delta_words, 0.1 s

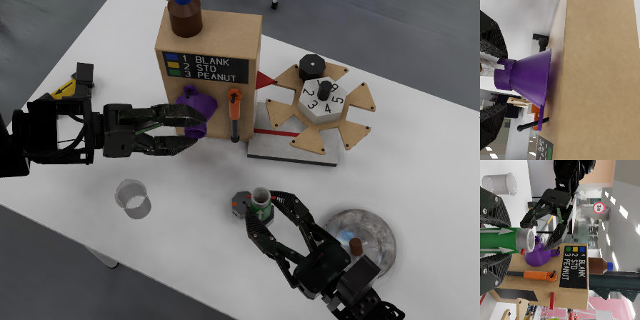R 29 673 252, -64 4 77, 77 -2 64, 32. L -69 688 388, 93 32 18, 31 -95 10, 59. Camera 826, 0 90 44, 100 0 0

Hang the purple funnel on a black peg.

R right 0 close 12 L up 1 away 1 tipaway 0 open 2
